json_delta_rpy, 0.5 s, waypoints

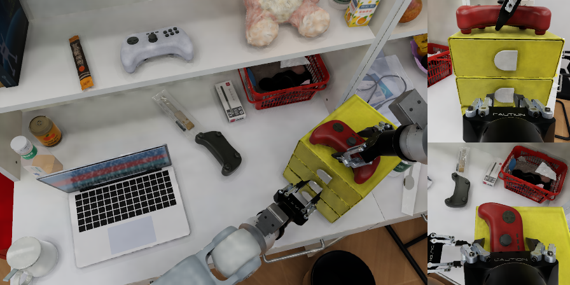R 452 -291 238, 46 16 -88, 46 -89 8, 79. L 406 -231 116, 44 -81 -39, -88 -48 0, 37. Camera 175 73 922, 45 -10 -89, -21 -98 0

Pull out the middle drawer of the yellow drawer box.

{"right": {"position": {"x": 4.6, "y": 1.5, "z": -9.7}, "rotation": {"roll": 4.6, "pitch": 0.7, "yaw": 1.7}, "grip": 0.80}, "left": {"position": {"x": -0.1, "y": 0.0, "z": -0.2}, "grip": 0.00}}
